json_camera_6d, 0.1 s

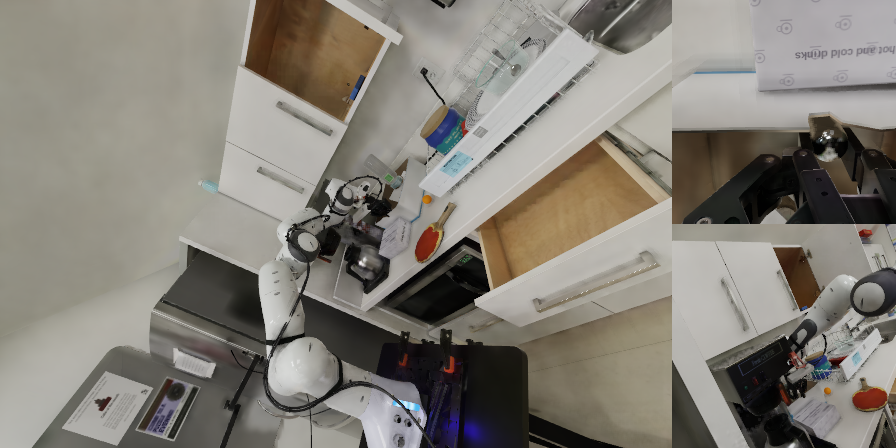R 273 -49 1311, 90 38 22, -38 41 83, 26. Camera 512, -89 -43 -16
{"arm": {"position": [0.273, -0.049, 1.311], "rotation": [-0.225, 0.829, -0.511, -0.379, 0.409, 0.830], "gripper": 0.026}}

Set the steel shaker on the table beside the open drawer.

{"arm": {"position": [0.219, -0.078, 1.288], "rotation": [-0.113, 0.867, -0.484, -0.371, 0.415, 0.830], "gripper": 0.000}}
